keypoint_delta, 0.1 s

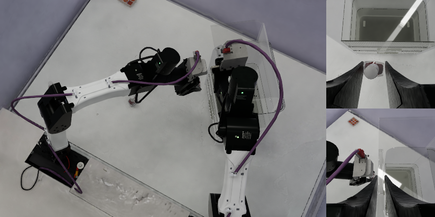R 154 981 462, -13 36 92, 99 -2 15, 10. L 115 1225 516, 88 46 12, 14 -1 -99, 34. Camera 1449, 0 94 33, 100 0 0

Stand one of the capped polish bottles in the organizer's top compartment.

R500500500506500501494500500 L535501512494502533504501466
